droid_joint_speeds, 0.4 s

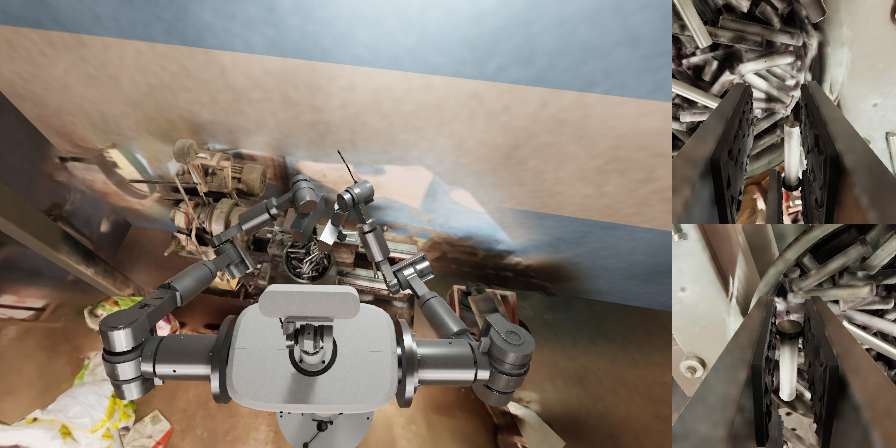R joints 151 -109 -109 -66 17 119 148, 475 -6 273, 8 17 -98, -92 38 -1, 10. L joints -139 -105 149 -80 -41 111 -139, 490 50 286, -2 -7 -100, 92 -39 1, 19. Camera -126 -36 1414, 51 0 -86, 2 -100 1

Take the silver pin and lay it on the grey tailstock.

[0.02, 0.08, 0.00, 0.11, 0.05, -0.10, -0.16, 1.00, 0.05, 0.08, -0.03, -0.19, -0.01, 0.07, -0.11, 0.82]
